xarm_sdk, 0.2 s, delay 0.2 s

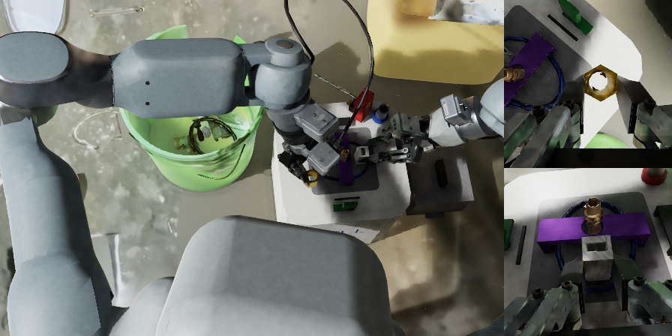R 455 -137 271, -19 74 -65, 97 24 -1, 22. L 371 -41 331, -20 -27 -94, -82 57 1, 25. Camera -5 9 1450, 32 5 -95, 16 -99 0
right.set_servo_cartesian([454.5, -137.3, 271.1, -179.1, -49.5, 103.3])
right.set_gripper_position(185)
left.set_servo_cartesian([370.6, -40.5, 331.3, 179.6, -19.8, -124.6])
left.set_gripper_position(209)

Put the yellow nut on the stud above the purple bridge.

right.set_servo_cartesian([454.5, -137.3, 271.0, -179.2, -49.5, 103.4])
right.set_gripper_position(0)
left.set_servo_cartesian([379.6, -47.0, 332.4, 179.9, -19.5, -107.9])
left.set_gripper_position(0)
